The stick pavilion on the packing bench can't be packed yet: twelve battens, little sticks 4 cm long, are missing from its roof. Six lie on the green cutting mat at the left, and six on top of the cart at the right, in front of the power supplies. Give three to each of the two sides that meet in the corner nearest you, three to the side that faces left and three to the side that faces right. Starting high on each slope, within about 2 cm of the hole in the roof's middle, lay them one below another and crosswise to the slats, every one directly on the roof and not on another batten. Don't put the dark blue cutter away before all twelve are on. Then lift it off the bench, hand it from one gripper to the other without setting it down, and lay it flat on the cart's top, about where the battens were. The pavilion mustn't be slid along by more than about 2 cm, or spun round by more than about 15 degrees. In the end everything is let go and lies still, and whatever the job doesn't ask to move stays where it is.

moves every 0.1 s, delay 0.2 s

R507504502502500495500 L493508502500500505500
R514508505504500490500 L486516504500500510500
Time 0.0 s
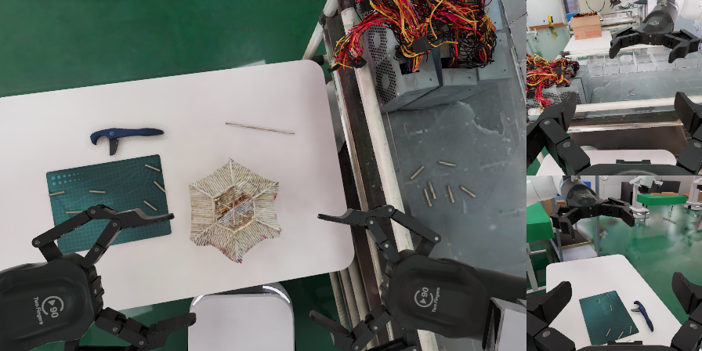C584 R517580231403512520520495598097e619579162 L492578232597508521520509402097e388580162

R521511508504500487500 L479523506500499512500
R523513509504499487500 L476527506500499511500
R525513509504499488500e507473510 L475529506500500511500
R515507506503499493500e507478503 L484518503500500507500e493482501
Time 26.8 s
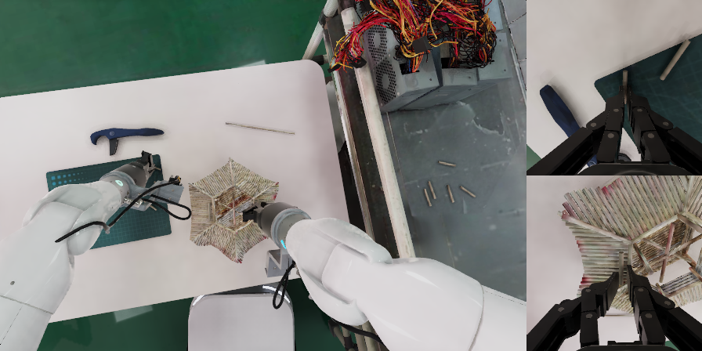C584 R513685243484598513401485494010e573561208 L442714269500596527465525410003e429583198

R510472502 L503483498499506501500
R515462503500501499500e514480499 L503477497499512503500
R523454504499503498540e516475498 L503472496498514504500
R527451505499503498540 L505469494498515504500
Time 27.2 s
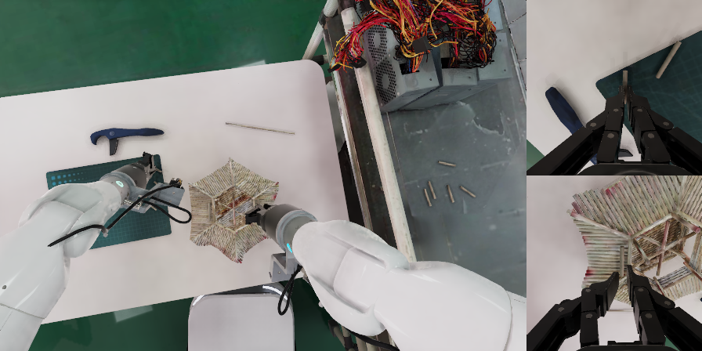C584 R517676242485598513401485494010e576555208 L443708268500597525458523412003e426580199

R533451507499504497534 L507468493498514503500
R536454507500504497515 L506469492498514503500
R541458508501504498505 L507469491497514503500
R546462509501504498500 L509469490497515503500
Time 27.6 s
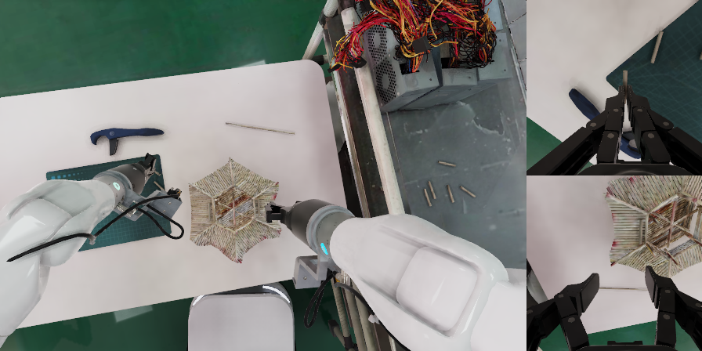C584 R528657244489599512401489499052e583544207 L446696265500597522439518422003e422572201

R543472509501504498500 L509474491498512502500
R537480509501504498500 L507480491499510502500
R534484507501503499500 L506482491499509502500
R522489505 L504488494499506501500
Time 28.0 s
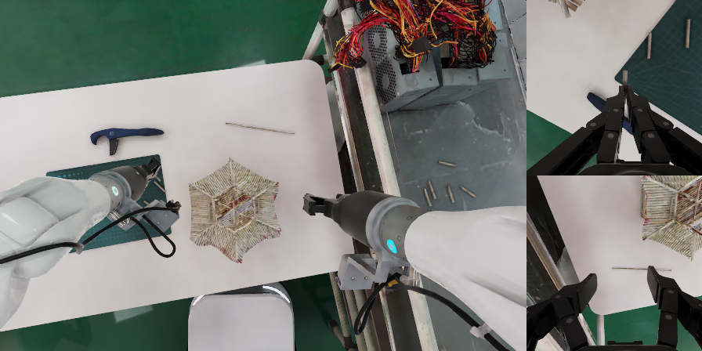C584 R545645248492599514400492503053e591537203 L450686262501598519426514434003e420565202

R524492505501502499500 L504488494499506501500
R529493506501502499500e511489491 L506486491498508502500
R538491509501504499500e514488489 L510483491498510502500
R525493507501503499500 L507489494499506501500
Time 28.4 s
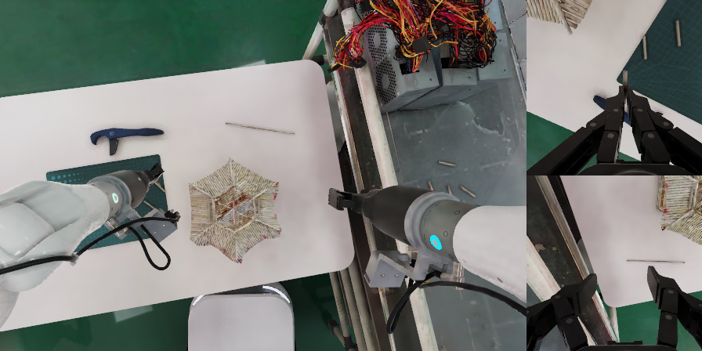C584 R555642250494599515400493504053e596534200 L453680259501598518419511442003e419562203

R525496506501502499500 L507490492499506501500
R531498506501502499500 L508488489499508501500
R540498508501504498500 L511485488499510501500
R526498505501503499500 L506490492499506501500
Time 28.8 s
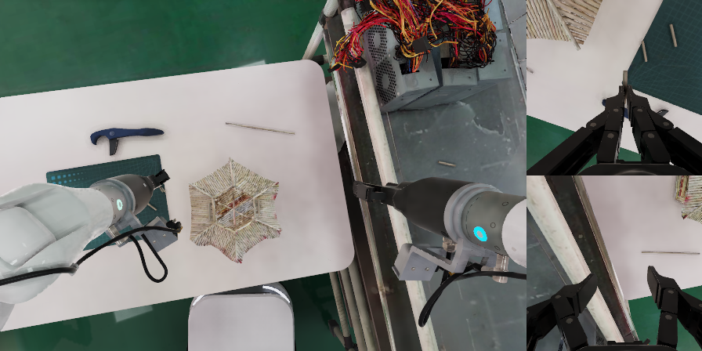C584 R566640253495598517400494507053e600532197 L456676256502599516414510451003e420559204

R525499506501502499500 L506491492499506501500
R532501507502502499500 L510490489499509502500
R539502508502504499500 L514488486499510502500
R527503504e506497494 L509492491499506501500
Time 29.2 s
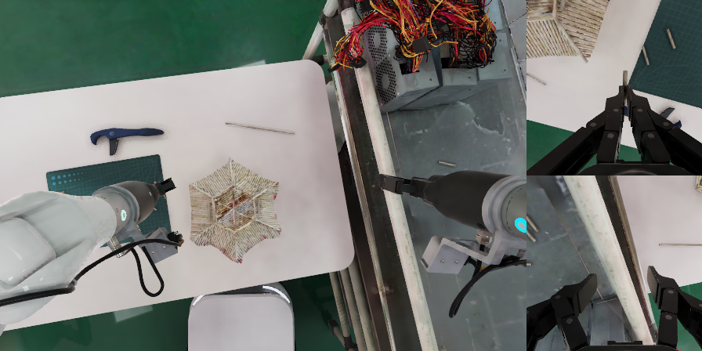C584 R577639257497598519401495509053e604532194 L460671252502599515409508460003e420556204

R525504505501502499500e504497496 L508495491499506501500
R529503508502502499500 L511495488499509501500
R538505508502503498500 L517493485499511501500
R526505504 L510495491499506501500
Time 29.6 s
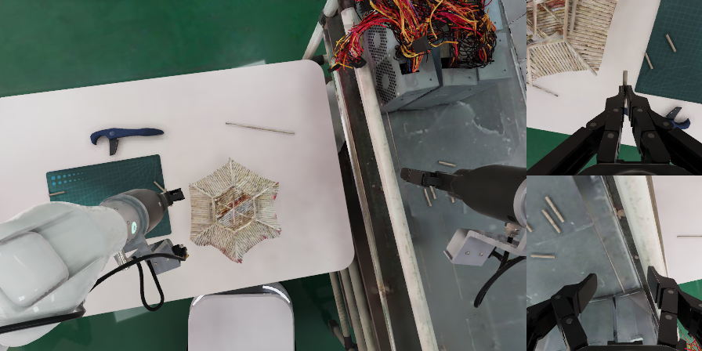C584 R588640260499598521401496512053e607533192 L464669248502599513405506470003e422554205

R525508504500503499500 L510501492499506501500
R530511506501503499500 L512505490499508501500
R535514507502503499500 L516507487499510501500
R523509504 L511504492499507500500
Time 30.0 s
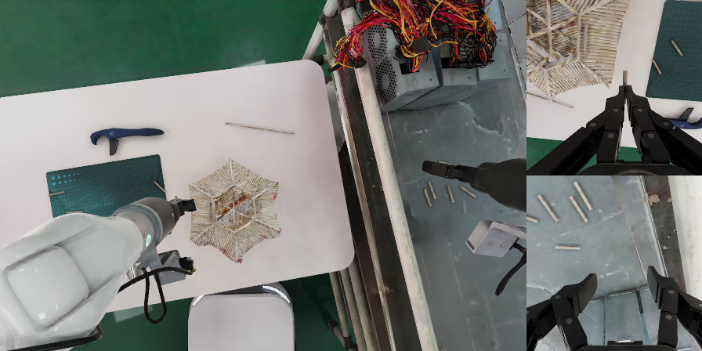C584 R599643263501597522401498515053e608535190 L469669244502599512402505479003e424554206

R521513503501502499500 L510508496500506500500
R523519506501502499500 L510514496500506501500
R530525505501503499500 L513518494499508501500
R519516503 L509510496500505500500
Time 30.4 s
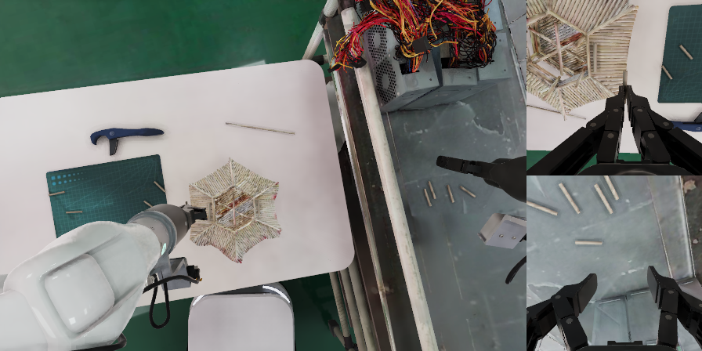C584 R610648265503597524401499517053e609538190 L474672242503599511401504489003e427556207

R510517502501502500500 L505509499
R508520503502502500500 L504510499
R509523500 L504512499
R509518500500501499500 L505509500
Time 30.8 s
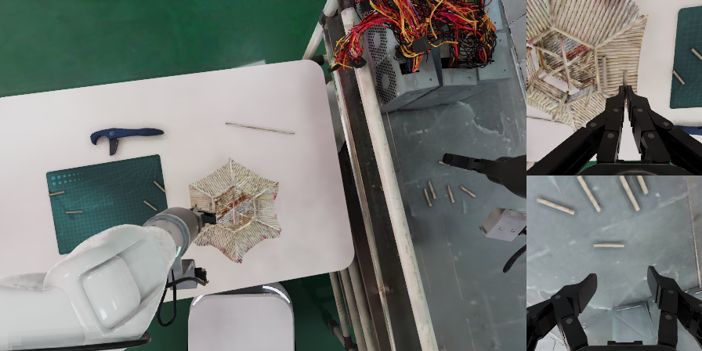C584 R615656267504596526402499520053e610543190 L477677241503599511400504493003e430559207

R506514502501501499500 L503507500
R502510502 L502505500
R502509500 L502504500
R503508499 L502504500
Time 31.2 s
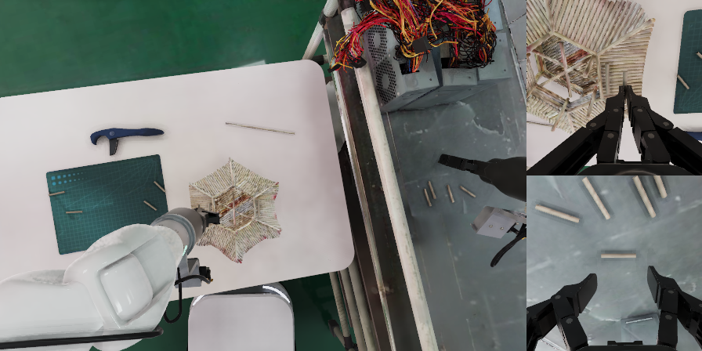C584 R617662267505596527402500521053e610547190 L478680241503599511400504493003e431561207

R502508500 L502504500
R500508501500501500500 L501504500
R500508500 L502503500
R500507500 L501503500
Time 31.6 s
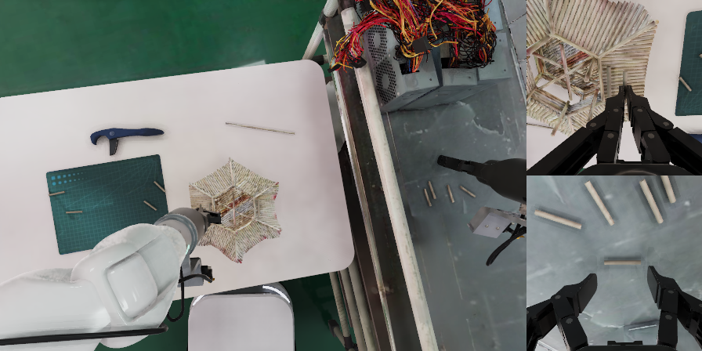C584 R619665267506596527402500521053e610548190 L479681241503599511400504493003e432562207

R501504500
R499502500
hold
hold
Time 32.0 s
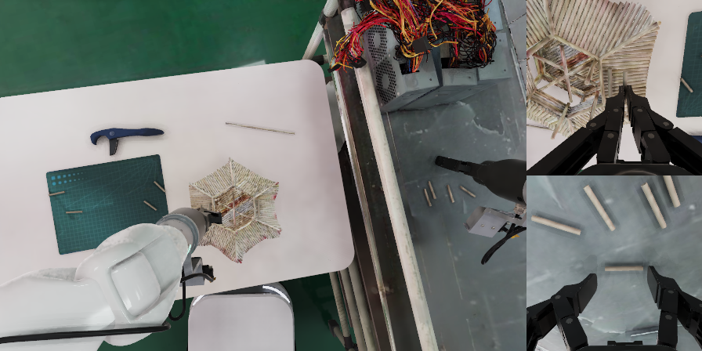C584 R619666267506596527402500522053e609549190 L479682241503599511400504493003e432563207

hold
hold
R501503500500500500495 L501502500
R501505500500501499495 L501505500
R501505500500501500495 L500505499
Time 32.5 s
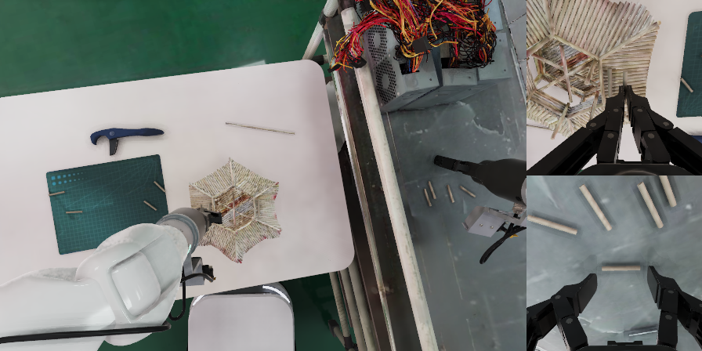C584 R618667267506596527402500522052e609550190 L479682241503599511400504493003e432563207

R499503500500500500495 L500504500
R499502500 L500502500
R499502501 L500502500
R501502500500499500495 L500501499500500500514
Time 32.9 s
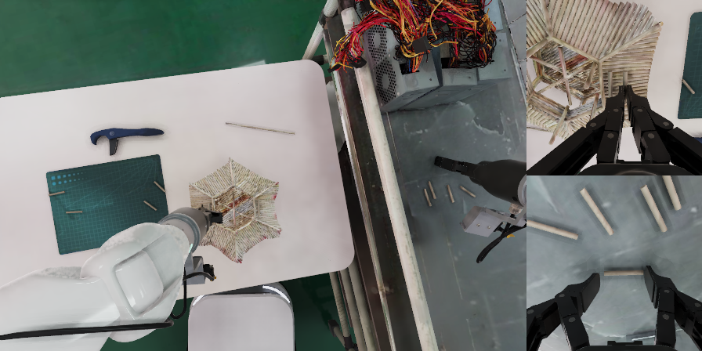C584 R618668267506596527403500523046e609550190 L479684241503599511400504493003e433564207

R500501500500499500495 L500500499500500500507
R499501499500500500495
R499501499500500500495
R499501499500500500495
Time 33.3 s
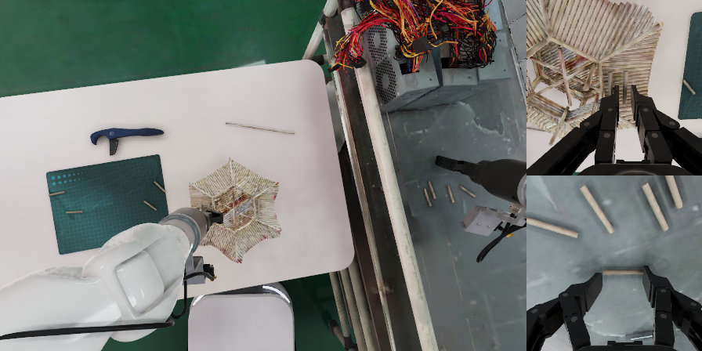C584 R619668267507596527403500523042e609550190 L479684241503599511400504494011e433564207

R499501499500500500495
R499501499500500500495
R498501499499500500495
R499501498499500500495
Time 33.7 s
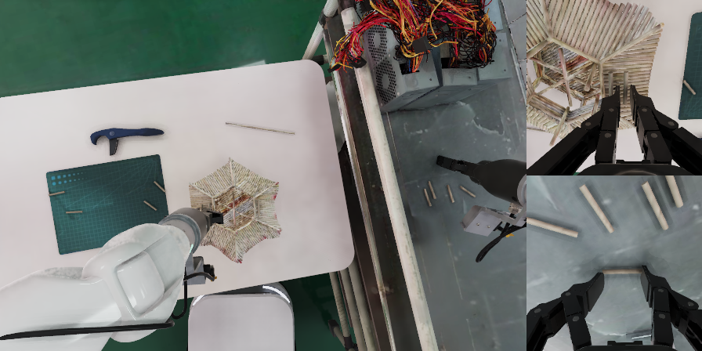C584 R619668267507596528403500523039e610550190 L479684241503599511400504494010e432564207

R498494498499501501509 L498496500
R498486498499502502500 L497492500
R495471500499508505500 L494483501
R491461500499513507500 L492477501
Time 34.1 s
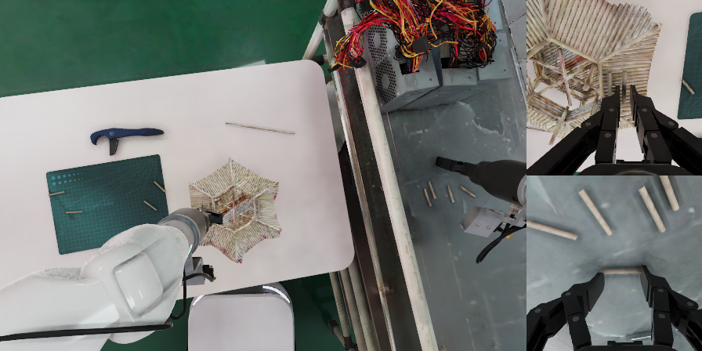C584 R618666266506596526403500524039e609548190 L478683240503599511400504494010e431562207

R477455499498514508500 L488473503500497500500
R467454496497513508500 L486471504499493500500
R464465495498511506500 L485475505499493500510
R465476494498509505500 L485480506500493499510
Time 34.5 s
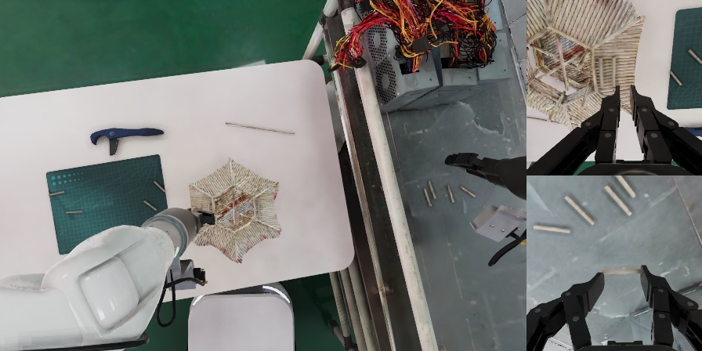C584 R611650264501598522411491544039e608541191 L474673241502599510401504489010e428557207

R468483491497508504500 L485484505500493499507
R481489495499504502500 L491490504500496500500
R477492496499504503500 L490493506500496500500
R472493493498508504500 L486494508500495500500
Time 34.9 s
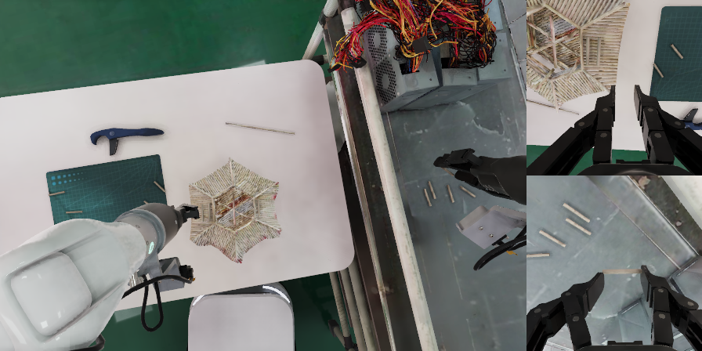C584 R598643262497598519417487554039e607535192 L469666243502599511402504481019e424552206

R464490492497508504500 L481492511500493500500
R476493495498504502500 L488495506500496499500e493490498
R477496495499504502500 L489500507500496499500e493492498
R471498493498508504500 L486503510500495499500
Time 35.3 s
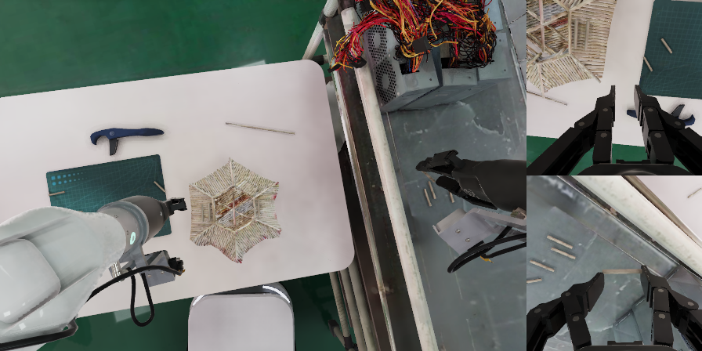C584 R588640259495598517424485563039e605533193 L463664246502599511403504474019e421550205

R464496492497508505500 L482504513501493500500
R477497495498504502500 L489503507500496500500
R475498495499504502500 L492508506500496499500
R469500494498508503500 L490513507500494499500
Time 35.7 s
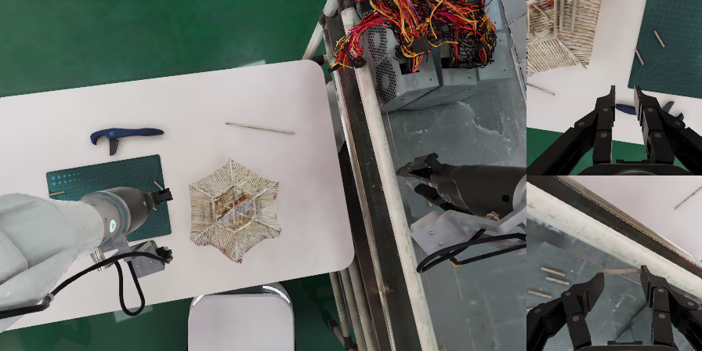C584 R577640255492599514431484571039e604532194 L457665249501599511405505468019e419550204

R462500493497508504500 L487516509501493499500
R476500496498504503500 L492509506501496500500
R476502495498504503500 L493512504500496500500
R470505494497508503500e490497507 L494517505500495499500
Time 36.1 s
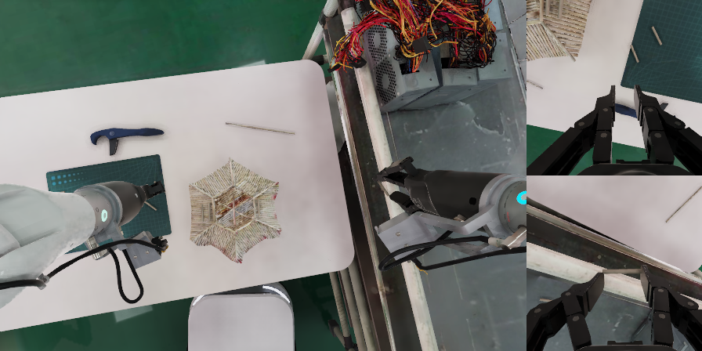C584 R566640252489599512440484578039e601531196 L453670252501599512408506461019e418553204

R461507491497508504500e487497509 L492521505500494499500
R476504495498504502500 L495513504500496500500
R478506496498504502500 L496513504501496500500
R473511495497508503500 L498518504501495499500
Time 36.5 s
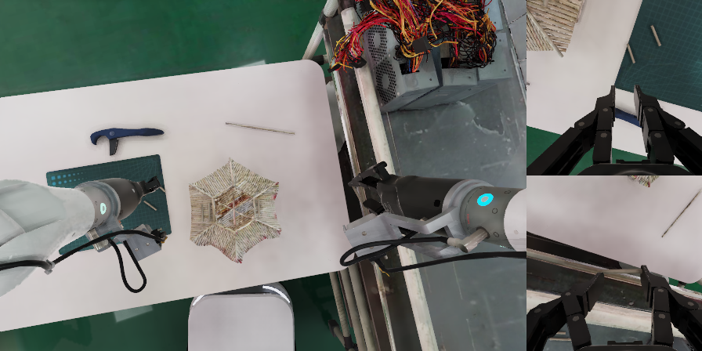C584 R555642249485598509449485585039e597531198 L450676253501599512411506454019e418557203

R465516491496508503500 L495523502500494500500
R478510494497504502500 L496514502500496500500
R479512495497504502500 L500514502500497499500
R476518495497508503500 L499518503501495499500
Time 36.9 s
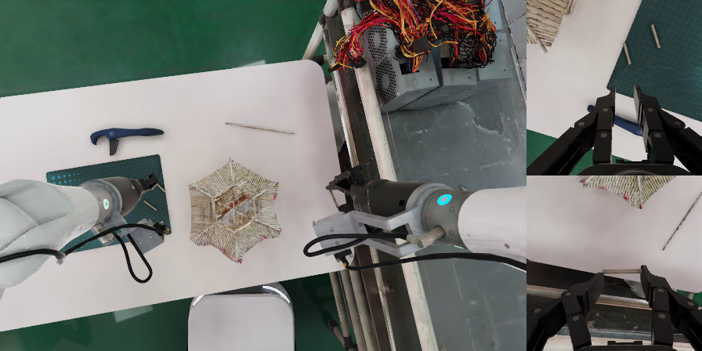C584 R544646247483598507459487590039e593533201 L448683254500599512415507449019e418561203

R468523493496508503500 L498523501501494499500
R481515495497504502500 L500514501500497500500
R483516497497505502500 L499514502500496500500
R480522497497508502500 L501518502501495499500
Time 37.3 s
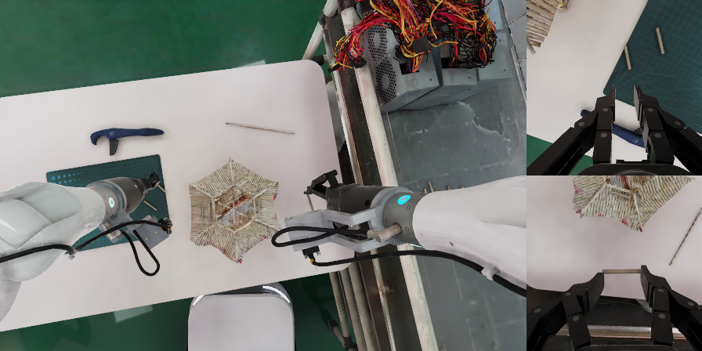C584 R535653245480598504469490594039e589537204 L447690255500599513418508443019e419565202

R474529494496509503500 L500524500500494499500
R485519496497504502500e492518505 L500515501500496500500
R488520498497505502500 L502514502501496499500
R484526499496508502500 L502518502501495499500
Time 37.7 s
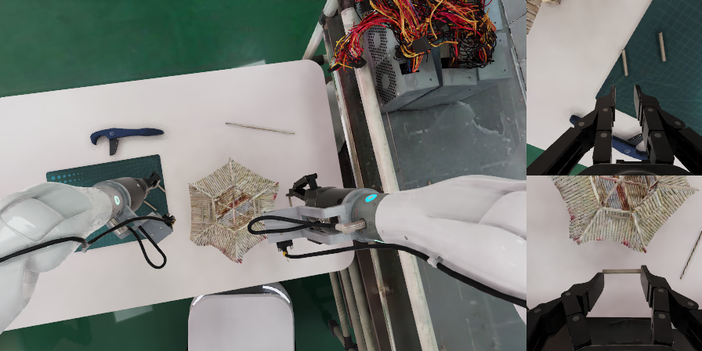C584 R528662243477597502479493598039e585543206 L447696255500599513423508437019e422569202

R480532496495509503500 L499522499500494500500
R486520497497505502500 L501514501500497499500
R491517498498503501500 L502513501500497499500
R491518501499503501500 L501514502501495499500
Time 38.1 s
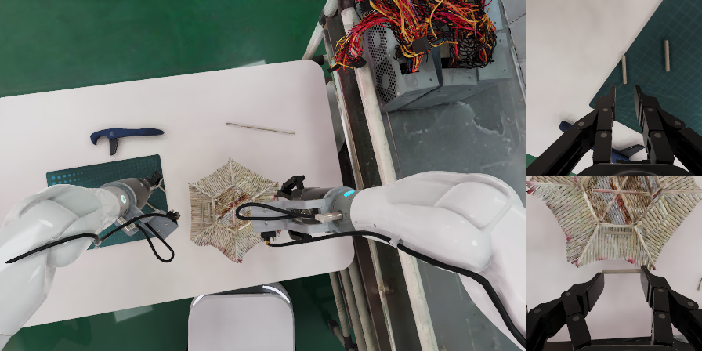C584 R522671242474597499489498599039e581551207 L447703255500599514427509433019e424573201

R491520498498502501500 L503514500501496499500
R493516498499502500500 L502511500500497500500
R493511499 L501509501
R495508500499500501500 L504506501500499499500
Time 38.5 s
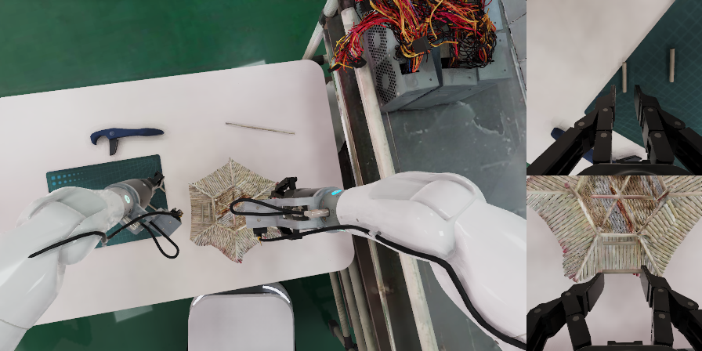C584 R519678242474596499494500600039e578556208 L446708256499599514431510428019e426576200

R497508500e497511499 L502505500
R497507499 L501505500
R496507498 L501506500
R497507500 L503506501
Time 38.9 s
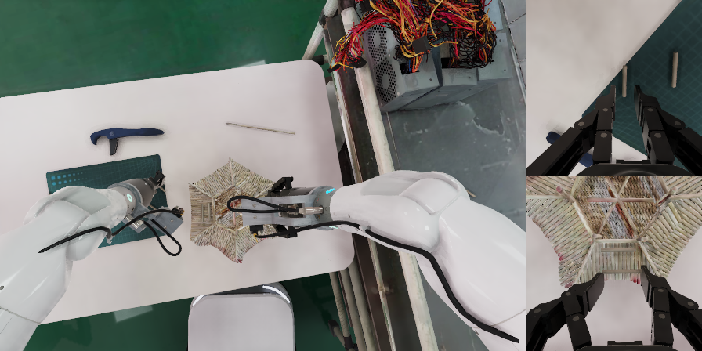C584 R518681242473596498493500600039e576559208 L446710256500599514432510427019e428578200

R497507501 L503505501
R497504500 L503503500
R498501501 L502502500
L502501500
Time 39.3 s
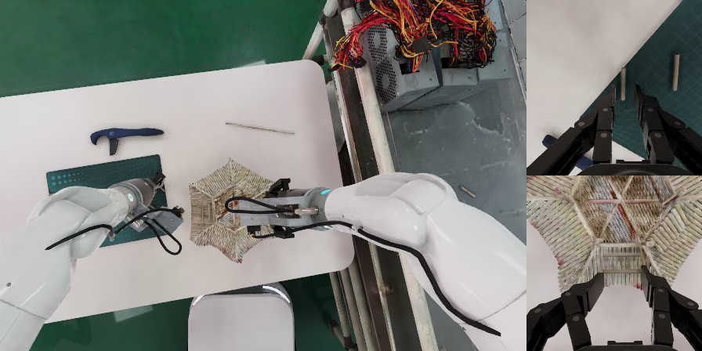C584 R517684242473596497494501600039e575561207 L446712256500599514432510427019e429579200

L502500500
L502500500
hold
hold
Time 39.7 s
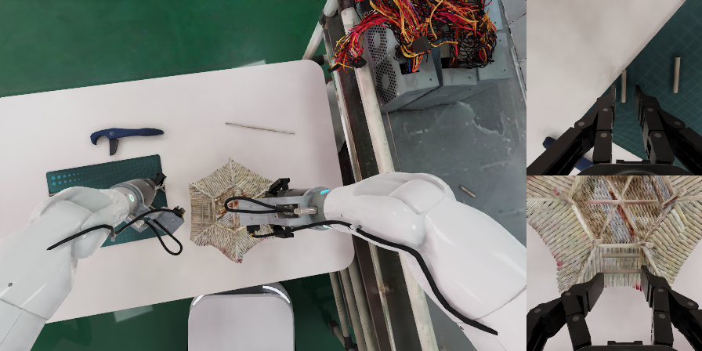C584 R517684242473596498494501600039e575561207 L447712256500599514432510428019e429580200

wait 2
R500503499 L500503501500499500495
R500505499 L500505502500499500495
R500505500 L502505501500500500495
R500503501 L503504501
R500502501 L502503500
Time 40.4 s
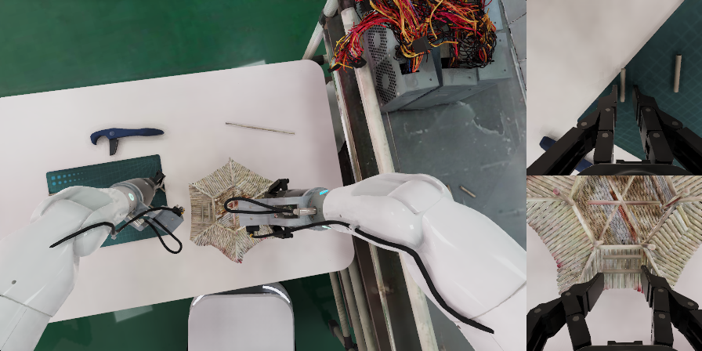C584 R517685242473596497493501600039e575562207 L446714256499599515432510427015e430580200

R500502500 L502503499
R500501500501501499514 L502503498500500500495
R500501500501501499507 L502502498500500500495
L502502497500500500495
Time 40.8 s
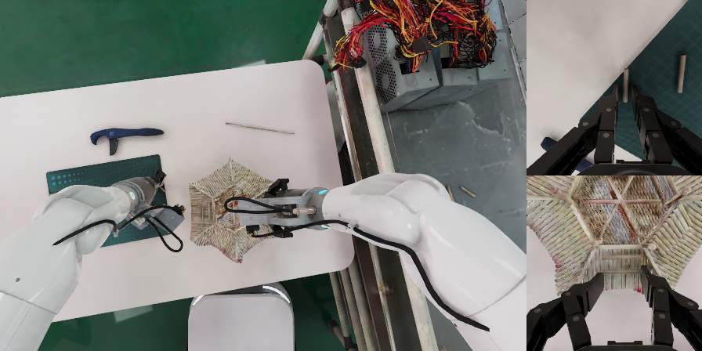C584 R517685242473596498495501600042e575562207 L446714257499599515433511427012e431580200

R503500503 L502502497500500499495
R502500502 L502502498500500499495
R502500501 L501502498
L501502498
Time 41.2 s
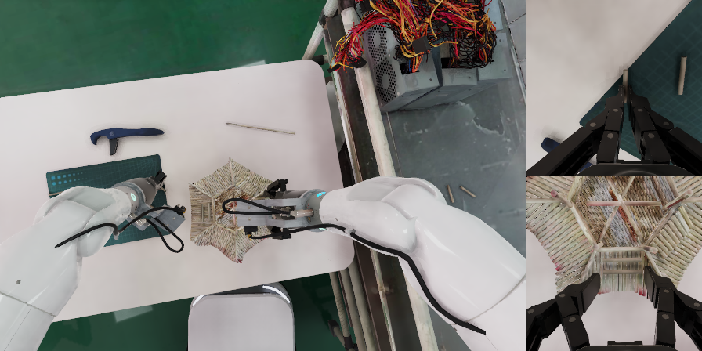C584 R517686242473596498494500600047e575562207 L446714257500599515433511427003e431581200

L501502498
R502500502 L501502498499500500509
R504492502 L501497498
R506485501 L501492498
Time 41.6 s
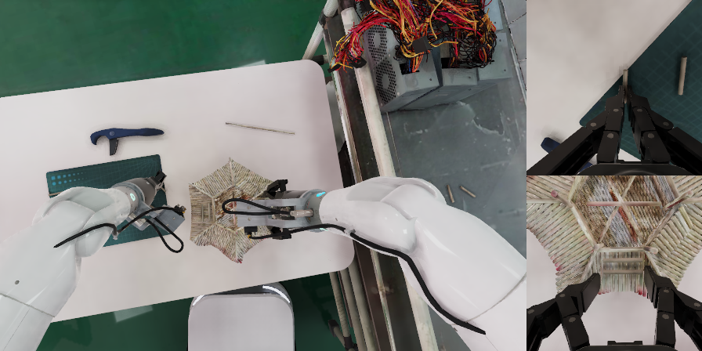C584 R516686242473596498494500600047e575561207 L446714257500599515433511427003e430580200

R511472501 L500481499500505501500
R515463501500499499500 L498473500500509502500
R520454503501498497500 L498467500499511502500
R522449503502497496500 L498464500499511502500
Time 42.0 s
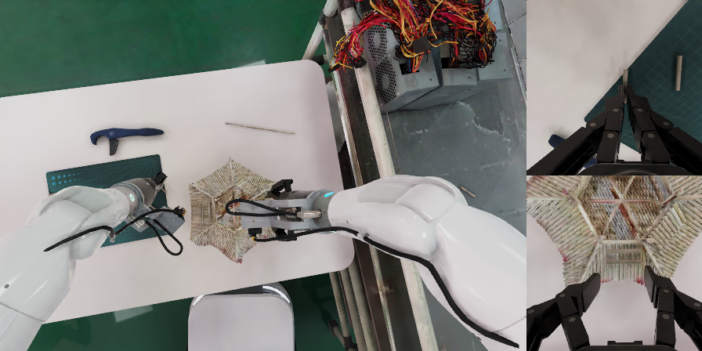C584 R520676242474597498493500600047e579555207 L448708256500599515428510431004e427576201

R528449503502497495507e515469496 L500462499499510502500
R533451502501497495507e514472494 L501463497499510502500
R537456502501497495506 L502463497499511502500
R540458502501497496500 L502463496499511502500
